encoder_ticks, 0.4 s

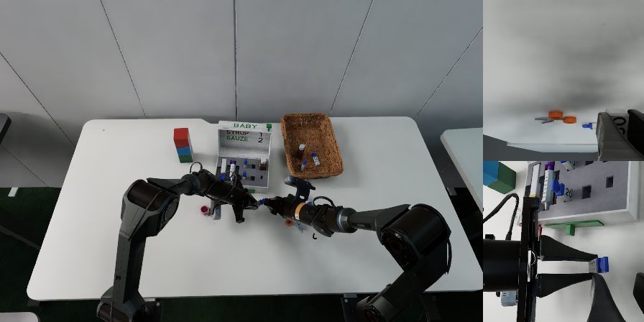R joints 34 100 -34 -19 -21 61, 314 -73 100, 54 51 -67, 2 -80 -60, 26. L joints -27 127 -70 -73 37 -59, 336 -14 44, 2 -68 -73, 100 3 0, 15. Camera -89 43 963, 55 -2 -84, -2 -100 1
2433,3185,1664,1837,1811,2739,26,1740,3494,1249,1223,2471,1377,15

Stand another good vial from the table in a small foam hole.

2433,3186,1664,1837,1811,2739,27,1735,3493,1237,1215,2488,1372,0
